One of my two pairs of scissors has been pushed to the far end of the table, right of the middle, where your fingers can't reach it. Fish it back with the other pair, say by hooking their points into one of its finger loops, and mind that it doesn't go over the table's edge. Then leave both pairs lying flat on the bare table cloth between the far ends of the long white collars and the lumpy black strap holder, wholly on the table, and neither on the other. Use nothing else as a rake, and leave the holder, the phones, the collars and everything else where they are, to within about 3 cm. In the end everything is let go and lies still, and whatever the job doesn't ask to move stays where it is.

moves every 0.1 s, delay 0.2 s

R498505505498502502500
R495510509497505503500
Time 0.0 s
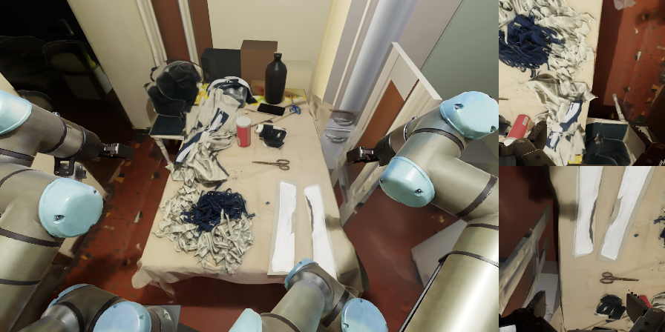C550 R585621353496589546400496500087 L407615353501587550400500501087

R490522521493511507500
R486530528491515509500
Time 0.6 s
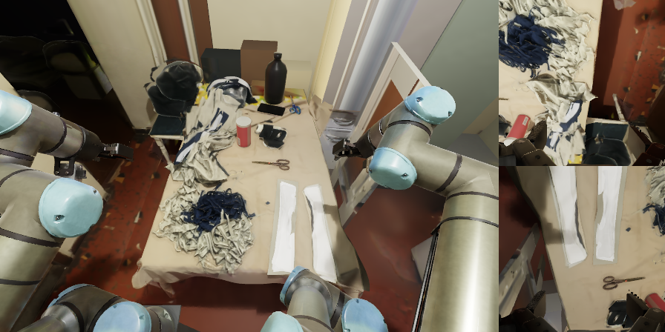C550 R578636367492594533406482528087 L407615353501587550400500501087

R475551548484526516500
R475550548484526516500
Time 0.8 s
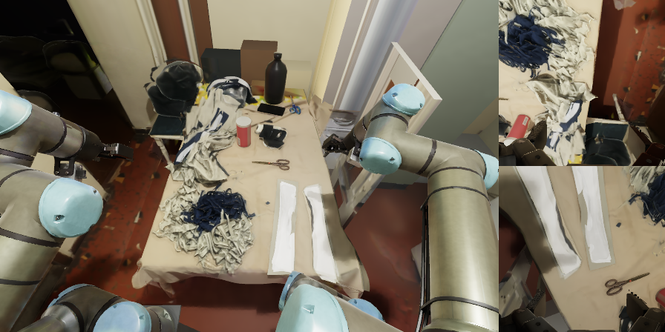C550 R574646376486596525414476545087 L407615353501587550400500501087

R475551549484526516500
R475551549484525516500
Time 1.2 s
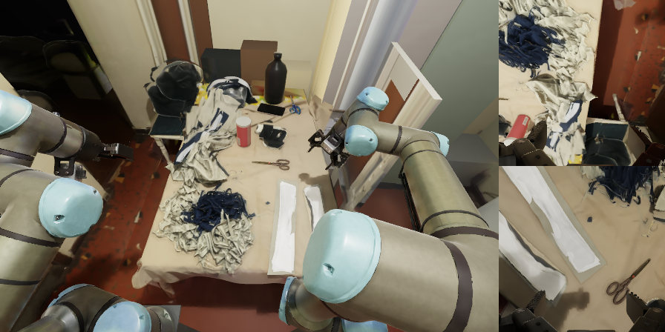C550 R566665394472595512440473575087 L407615353501587550400500501087

R475551549484526516500
R474551549484526516500
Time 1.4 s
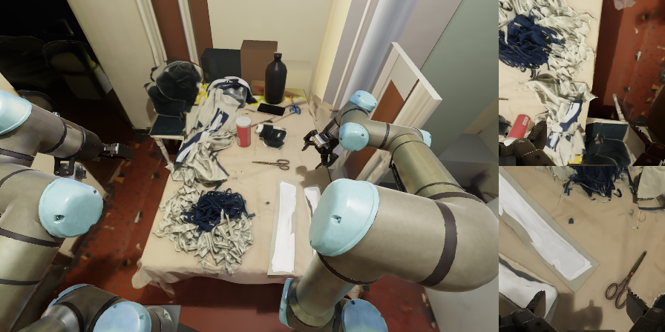C550 R561674403464593508456475586087 L407615353501587550400500501087

R475551548484525515500
R475550548485524515500
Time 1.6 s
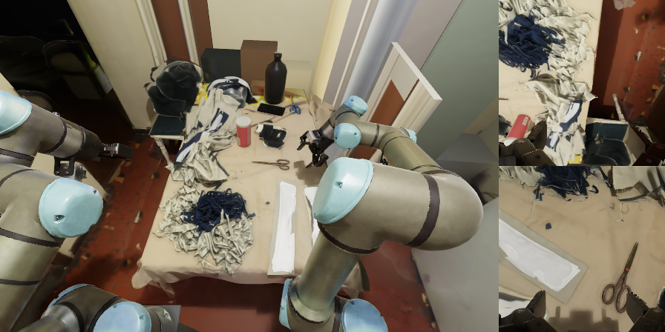C550 R557684412455589506474481595087 L407615353501587550400500501087

R478548544487520512500
R480547541489517511500
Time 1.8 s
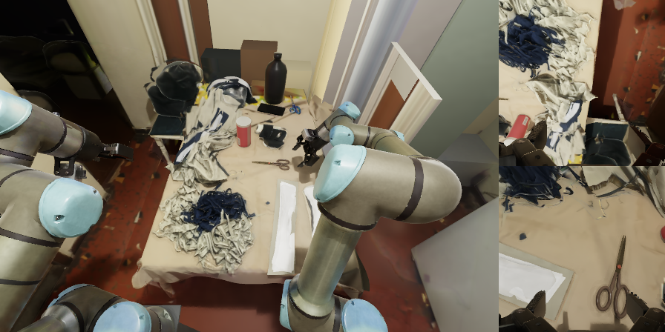C550 R552695423446584505494490599087 L407615353501587550400500501087

R484540532493511507500
R487534525495508505500
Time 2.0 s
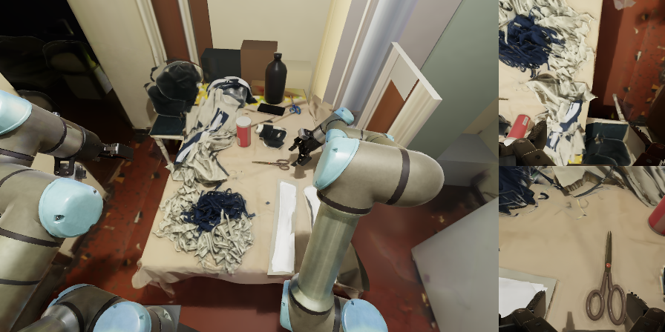C550 R549701429442581505502496600087 L407615353501587550400500501087

R491522516498504502500
R494516511498503502500
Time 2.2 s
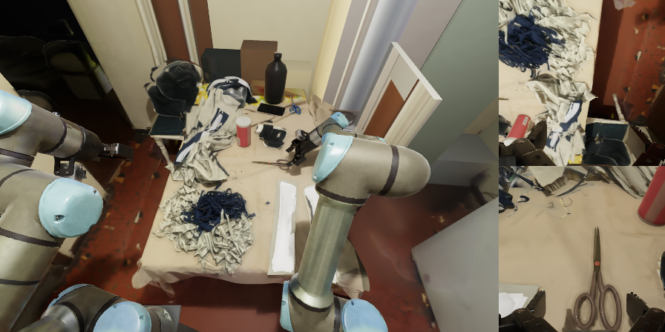C550 R547708434440579506508499600087 L407615353501587550400500501087

R497507505
R498503502
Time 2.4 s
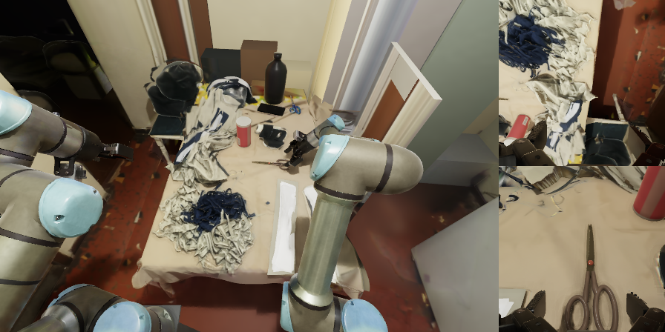C550 R546711436439579506510500599087 L407615353501587550400500501087

hold
hold
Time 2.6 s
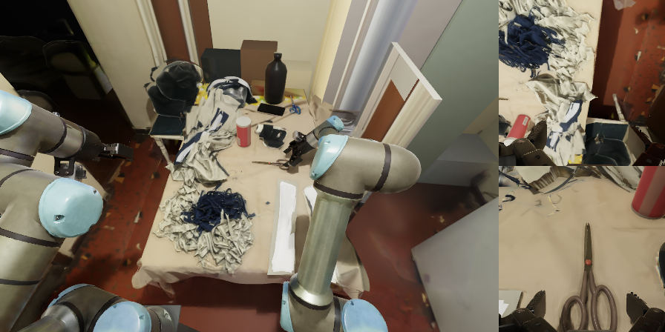C550 R546712437438579506511501599087 L407615353501587550400500501087

R499505502501500503500
R499510503501500507500
R500519503501501512500
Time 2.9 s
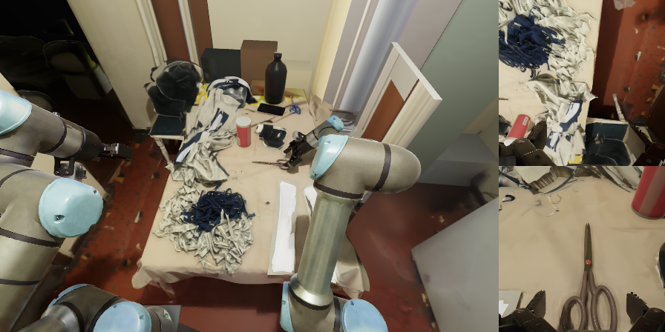C550 R545712437438578506511500599087 L407615353501587550400500501087

R500524503501502514500
R500524503501502510500
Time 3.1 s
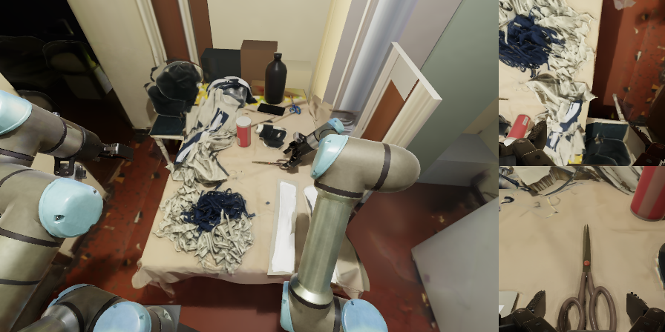C550 R545715437433574507511500599087 L407615353501587550400500501087

R500521502501501505500
R500514500
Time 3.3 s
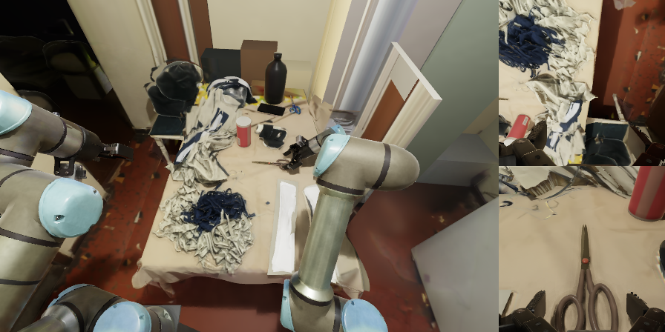C550 R545720438427568509512500599087 L407615353501587550400500501087

R500510500
R500505500500500500460
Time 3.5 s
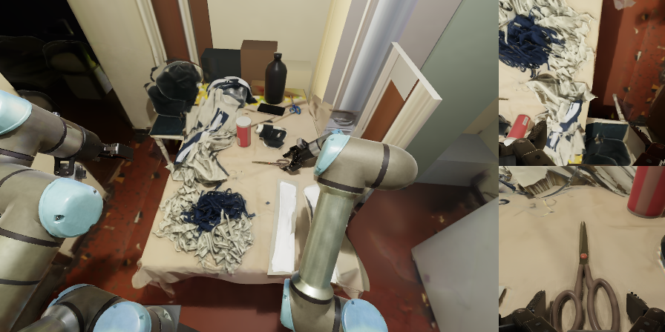C550 R545722438426567509513500599087 L407615353501587550400500501087

R500503500500500500460
R500501500500500500460
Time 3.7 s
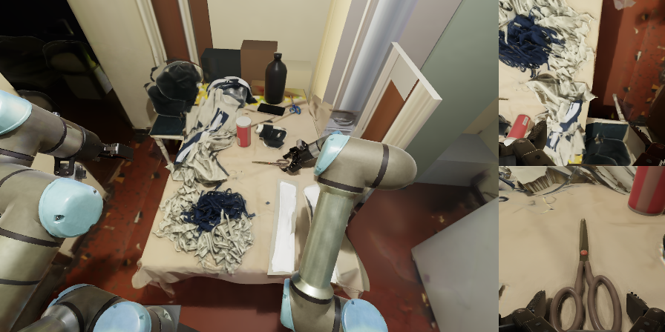C550 R545723438426567510513500599079 L407615353501587550400500501087

R501500498499500500460
R501500499500500500460
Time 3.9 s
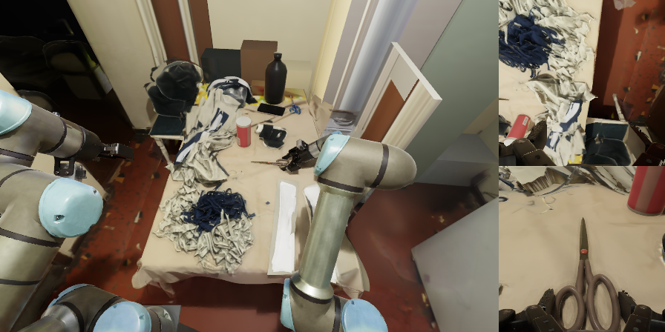C550 R545723438426567509513500599072 L407615353501587550400500501087

R501500499500500500460
hold
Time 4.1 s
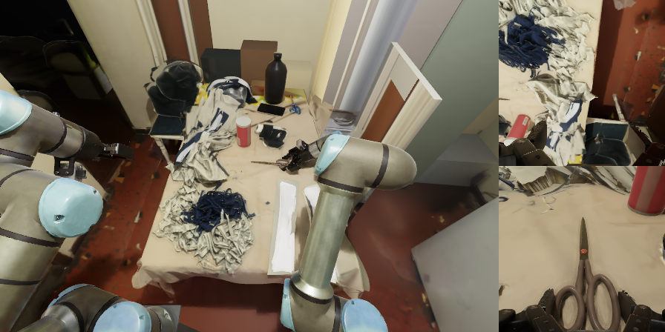C550 R545723438426567509513500599072 L407615353501587550400500501087

hold
hold
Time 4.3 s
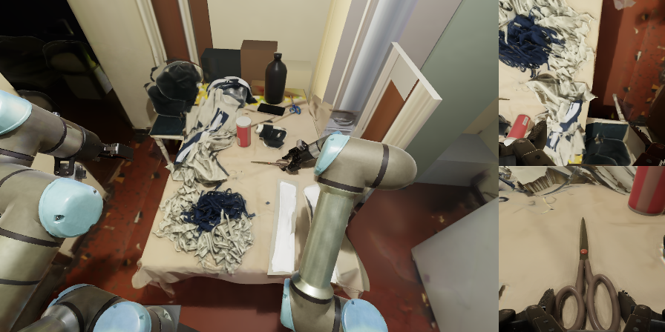C550 R545723438426567510513500599072 L407615353501587550400500501087

R499493501
R497487502501500498490
R497471509504501495490
R497460514508501491490
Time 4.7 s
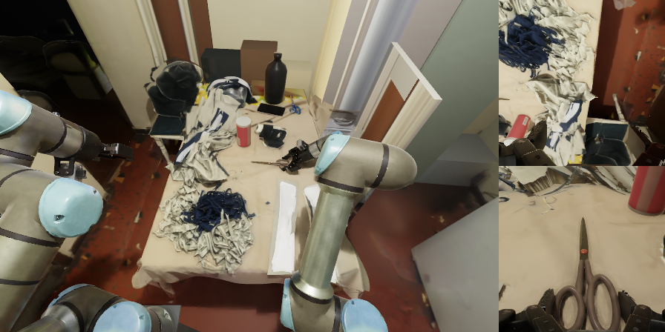C550 R545721438427567509513500599072 L407615353501587550400500501087

R507449524512502486490
R516445530515503482490
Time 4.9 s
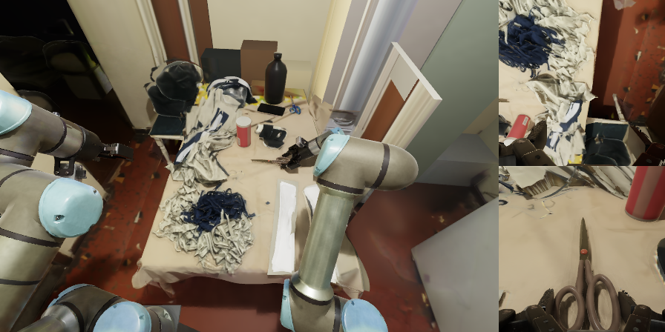C550 R545715441430570513514495599072 L407615353501587550400500501087

R530446539518504478490
R537449542519504477490
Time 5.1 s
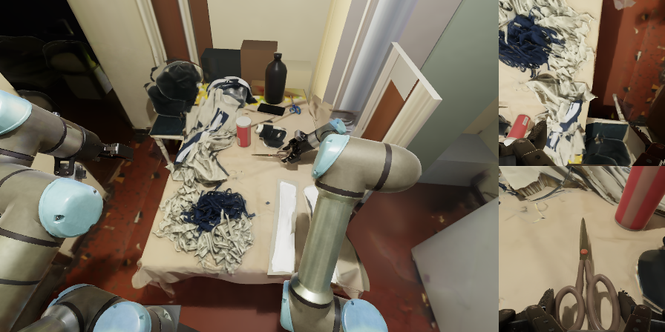C550 R549703447442578523514482597072 L407615353501587550400500501087

R539455545520504475490
R537459545520504475490
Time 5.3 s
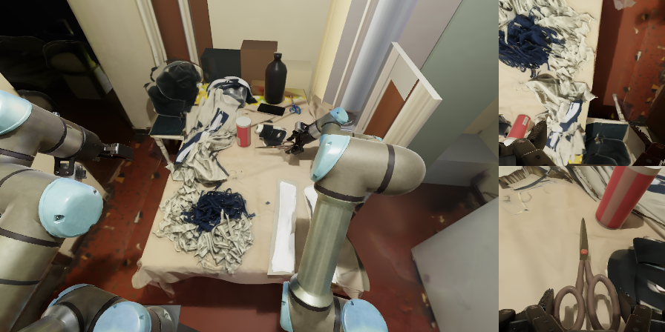C550 R554696453452582531513472595072 L407615353501587550400500501087

R532467546520504475490
R529472547520503476490
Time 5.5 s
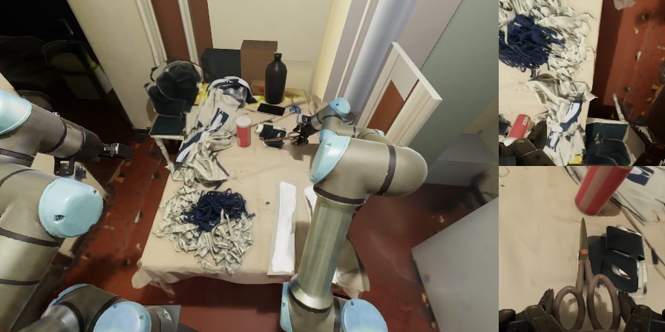C550 R562689461467584542510459590072 L407615353501587550400500501087

R525481548519503476490
R523486548519503477490
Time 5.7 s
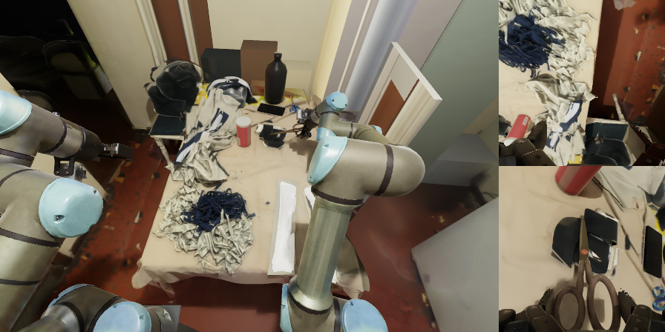C550 R568683470481582553504446584072 L407615353501587550400500501087

R522490548519504477490
R521492548519504477490
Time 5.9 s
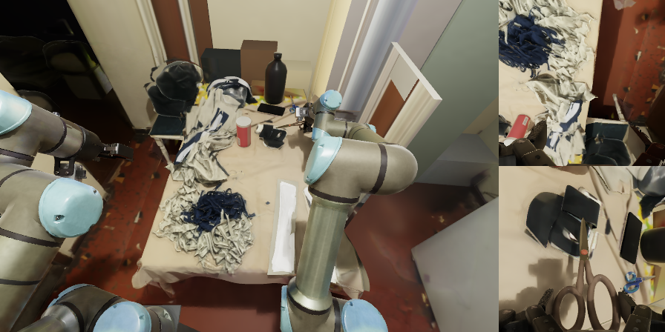C550 R574680480498576565495435576072 L407615353501587550400500501087

R519497547518504477490
R518501547517503479490
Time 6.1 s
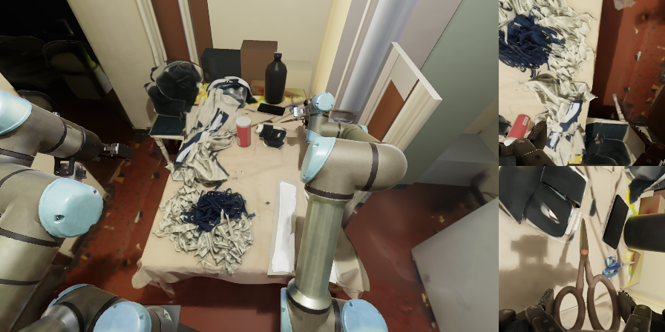C550 R577679487508569572489429570072 L407615353501587550400500501087

R517508547514502483490
R517512547511502486490
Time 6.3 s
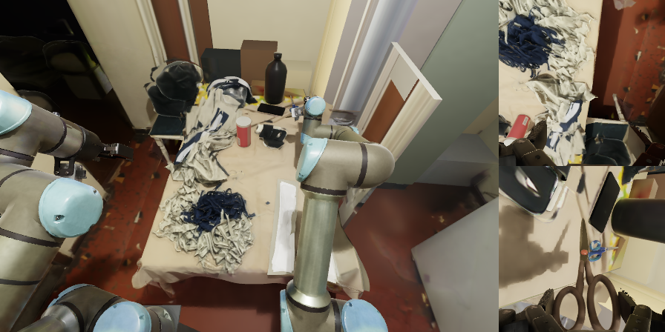C550 R581678495519559578480424562072 L407615353501587550400500501087

R515518547507501490490
R514520546506501492490
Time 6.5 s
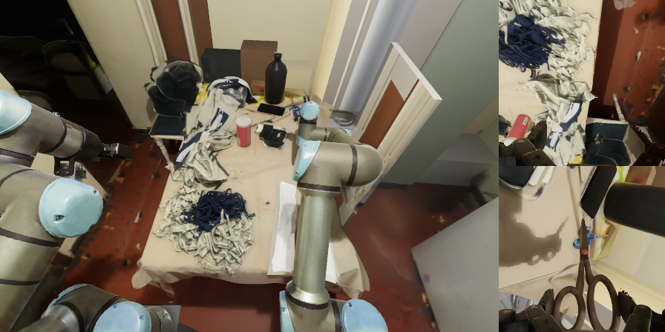C550 R585680504525551582473422557072 L407615353501587550400500501087

R512520542504501495490
R513519537503501496490
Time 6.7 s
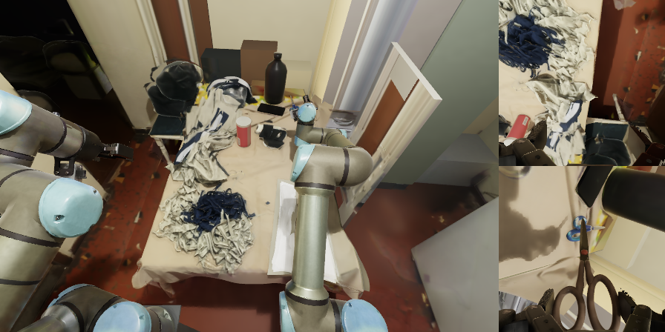C550 R587683513528546584469422554072 L407615353501587550400500501087

R509514526502500497490
R506510518
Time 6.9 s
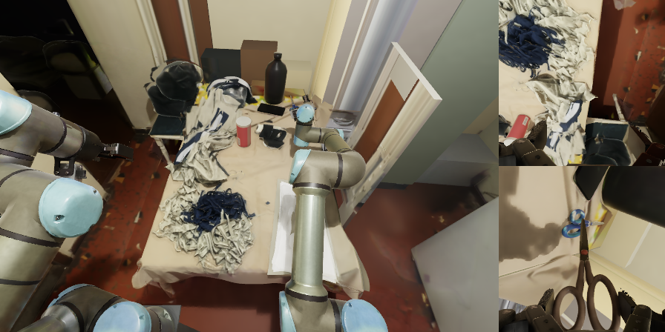C550 R590686520531544585467421552072 L407615353501587550400500501087

R502505507
R501503503
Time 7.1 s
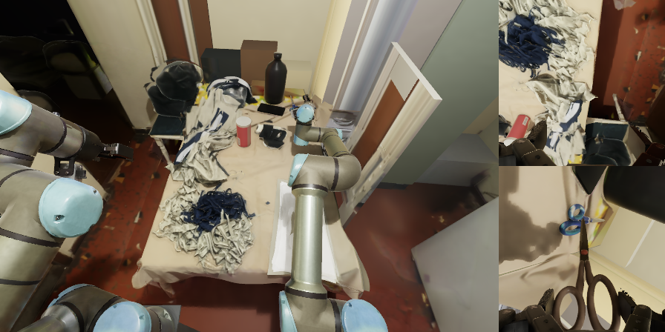C550 R591688524531542585466421551072 L407615353501587550400500501087

hold
hold
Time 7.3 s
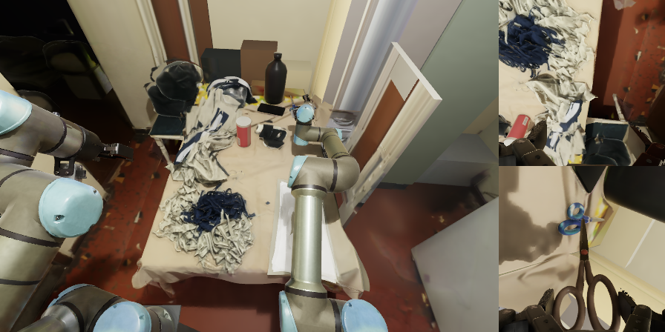C550 R591689524531542585466421551072 L407615353501587550400500501087

hold
R497502504501501498490
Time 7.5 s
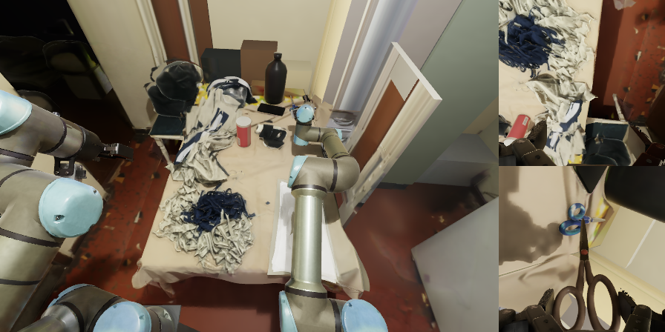C550 R591689524531542585466421551072 L407615353501587550400500501087

R494504507500501496490
R490509511500501494490
R489512512499500494490
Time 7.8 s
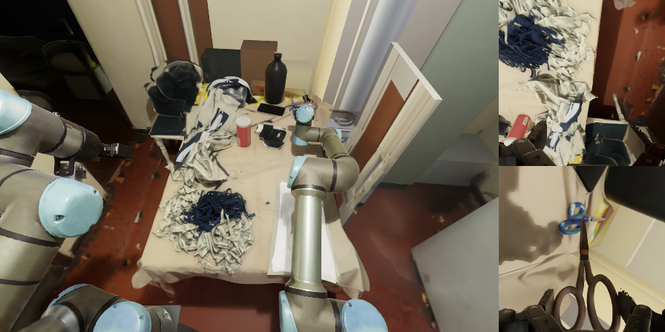C550 R591689525533541585464422551072 L407615353501587550400500501087

R491515511500500496490
R494515508
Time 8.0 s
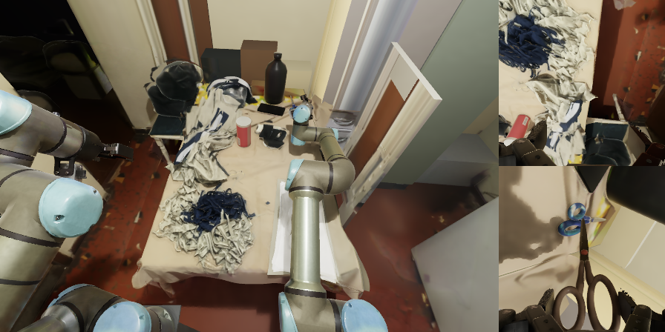C550 R589691528535540585461424552072 L407615353501587550400500501087

R496512505
R497508503
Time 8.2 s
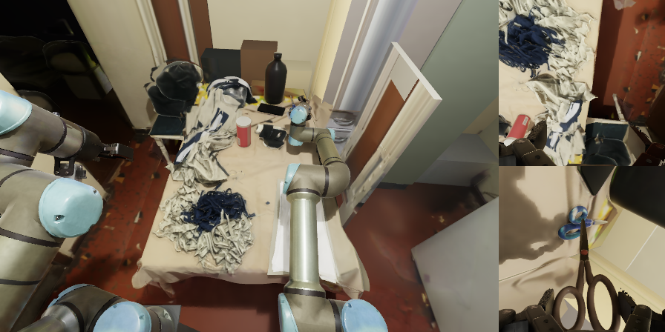C550 R588694529535539585460424552072 L407615353501587550400500501087

R498504499
R499501496499501500490
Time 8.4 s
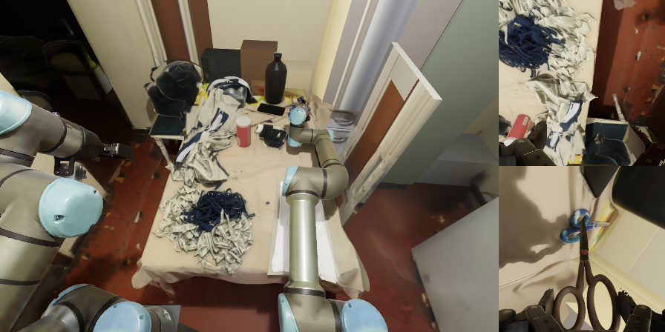C550 R588695530535539585460424552072 L407615353501587550400500501087

R499498490497502500490
R499495486496502501490
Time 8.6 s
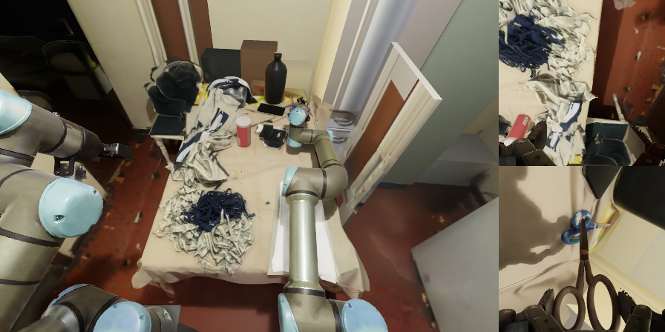C550 R588696529535540585460424552072 L407615353501587550400500501087

R499493480495503502490
R500492477494504502490
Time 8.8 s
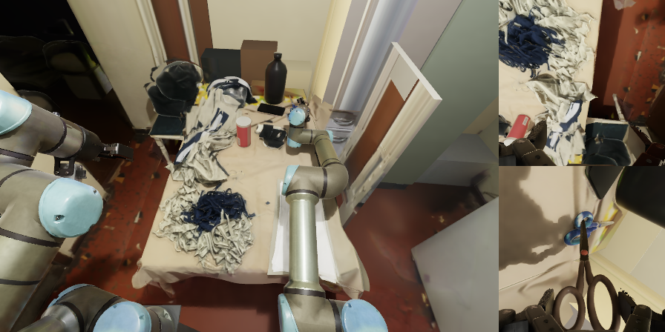C550 R588696527536542583461426555072 L407615353501587550400500501087

R501490473491506503490
R500489471489507504490
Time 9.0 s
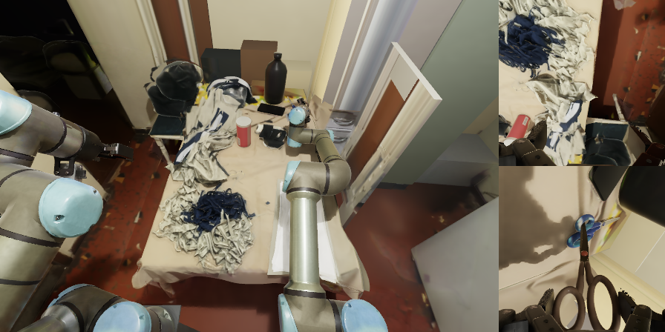C550 R588695523538546581464427558072 L407615353501587550400500501087

R500488468488508505490
R500488468488509505490
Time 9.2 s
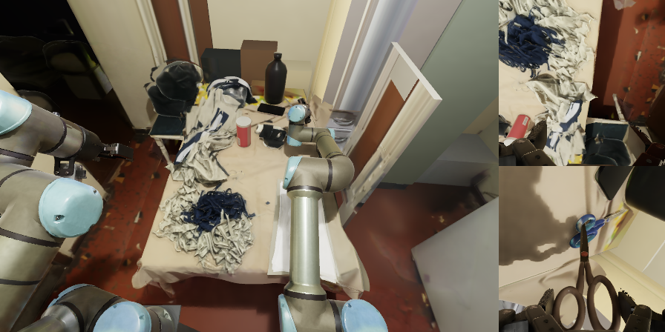C550 R588694518540552575469431565072 L407615353501587550400500501087

R502490465488508505490
R503491465489507505490
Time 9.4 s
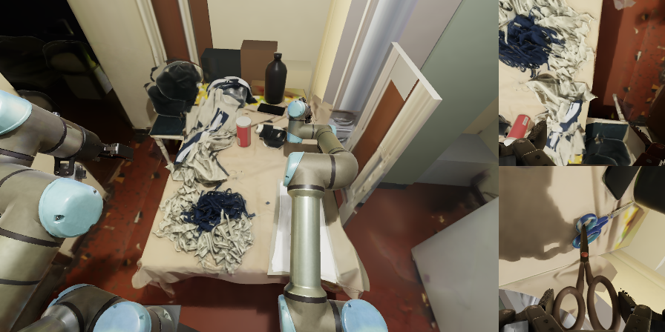C550 R588692511542559569475435572072 L407615353501587550400500501087

R504492462490506505490
R506493461490506504490
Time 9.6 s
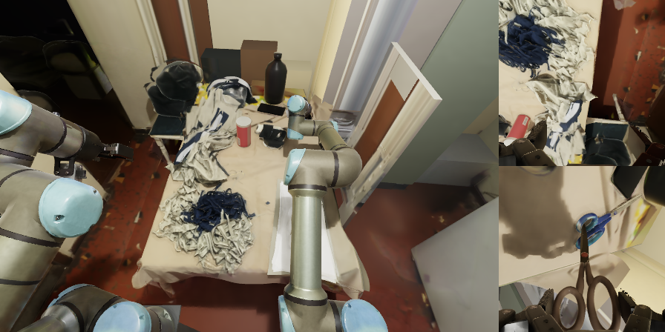C550 R588690505543566562480440577072 L407615353501587550400500501087

R507494459491505504490
R508495459492504505490
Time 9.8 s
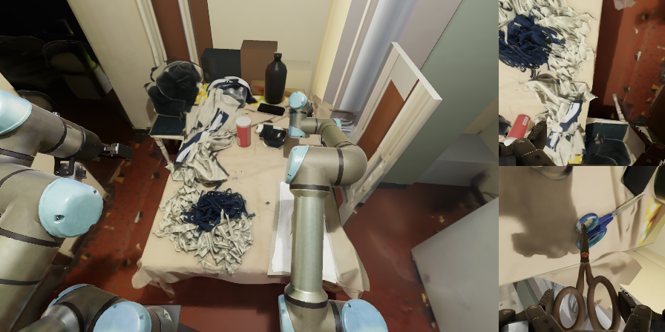C550 R589689498543571556485444582072 L407615353501587550400500501087

R509497459493503506490
R509497459494502506490
